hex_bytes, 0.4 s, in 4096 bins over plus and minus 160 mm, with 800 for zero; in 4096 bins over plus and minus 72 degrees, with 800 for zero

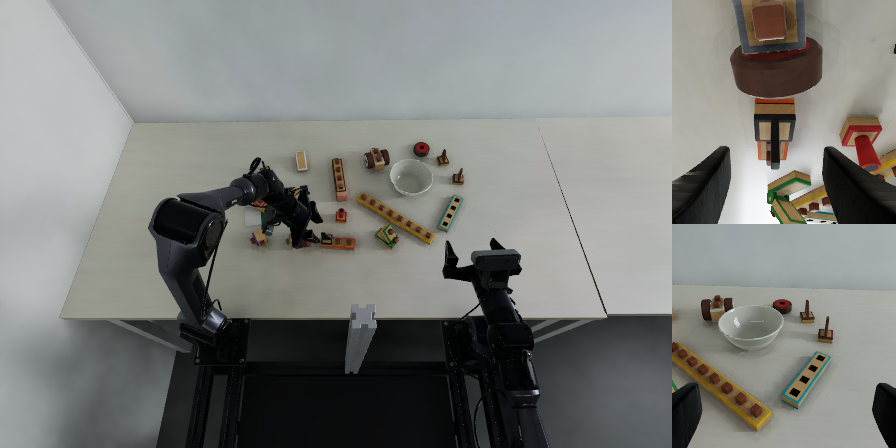R 308 743 349, -5 29 96, 100 0 5, 100. L -59 853 451, 49 87 -3, 8 -1 100, 55. Camera 934, 0 88 48, 100 0 0

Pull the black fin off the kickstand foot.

8008008008008008000007F57FE85C80380280076E
